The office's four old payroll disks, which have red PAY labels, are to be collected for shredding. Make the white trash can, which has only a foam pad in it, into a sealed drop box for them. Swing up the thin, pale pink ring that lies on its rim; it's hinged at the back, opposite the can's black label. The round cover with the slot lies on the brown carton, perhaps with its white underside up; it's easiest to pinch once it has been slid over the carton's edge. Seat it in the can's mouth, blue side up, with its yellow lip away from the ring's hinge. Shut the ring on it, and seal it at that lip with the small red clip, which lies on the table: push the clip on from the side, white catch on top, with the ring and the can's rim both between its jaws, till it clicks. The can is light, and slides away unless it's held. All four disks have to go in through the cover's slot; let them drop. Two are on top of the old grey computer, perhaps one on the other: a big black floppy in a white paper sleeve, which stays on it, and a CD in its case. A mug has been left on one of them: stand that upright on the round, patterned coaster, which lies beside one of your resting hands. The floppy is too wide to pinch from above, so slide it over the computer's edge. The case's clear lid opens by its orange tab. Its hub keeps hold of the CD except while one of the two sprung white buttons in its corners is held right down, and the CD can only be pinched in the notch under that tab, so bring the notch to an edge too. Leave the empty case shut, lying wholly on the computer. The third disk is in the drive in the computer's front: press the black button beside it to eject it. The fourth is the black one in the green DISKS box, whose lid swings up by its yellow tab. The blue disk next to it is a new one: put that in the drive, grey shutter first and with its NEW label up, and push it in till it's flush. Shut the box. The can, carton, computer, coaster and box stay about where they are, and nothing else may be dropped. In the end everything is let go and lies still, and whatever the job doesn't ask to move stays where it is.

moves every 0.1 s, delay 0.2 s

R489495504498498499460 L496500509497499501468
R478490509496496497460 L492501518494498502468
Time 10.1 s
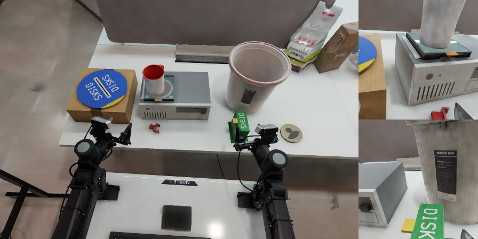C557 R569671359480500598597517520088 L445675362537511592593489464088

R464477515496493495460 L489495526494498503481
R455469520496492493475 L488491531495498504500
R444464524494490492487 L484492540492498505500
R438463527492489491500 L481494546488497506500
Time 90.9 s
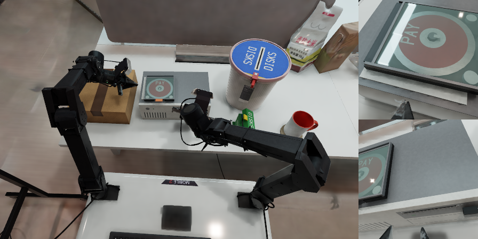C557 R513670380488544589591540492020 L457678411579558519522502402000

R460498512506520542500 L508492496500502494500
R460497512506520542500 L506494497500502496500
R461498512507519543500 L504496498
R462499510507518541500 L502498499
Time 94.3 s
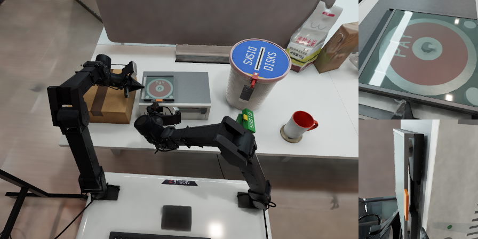C557 R482682387502525597501597475020 L464681411583553517518503402000

L499506501
L499505501
L499505501
L499505500
L499504500
L499503500
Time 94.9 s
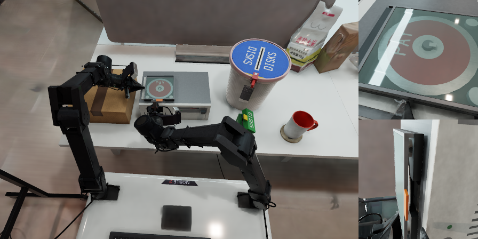C557 R482682387502525597501597475020 L464682411583554517519502402000

L499503500
L499503500
L499503500
L499502500
L499502500
L499502500
L499502500
L499502500
L499502500
L499502500
R500500507
R501500514500499499500
R500500519
R501503521
R499502518499498499495
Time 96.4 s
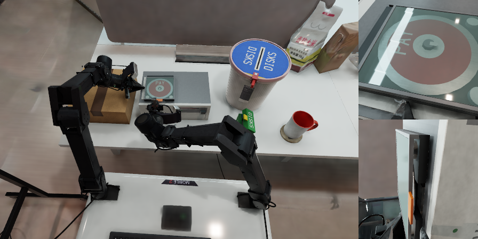C557 R483681390502525597501597475020 L464683411583554517519502402000

R498500516499497499495
R498493512500498499493
R498488509500499499495
R498485506499499499486
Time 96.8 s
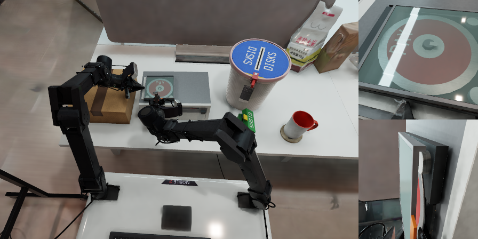C557 R483680396501525597501597475015 L464683411583554517519502402000

R498484505498499499488
R499486505496499500500
R499488504495499500500
R499492503496499501500
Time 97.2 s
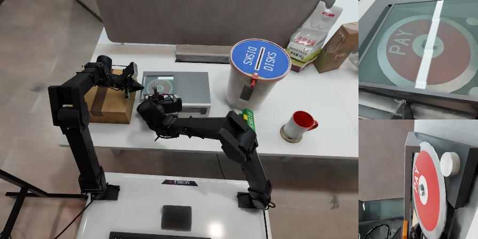C557 R483677398501526596503596474004 L464683411583554517519502402000

R499496502
R509498501
R519499501
R528499502
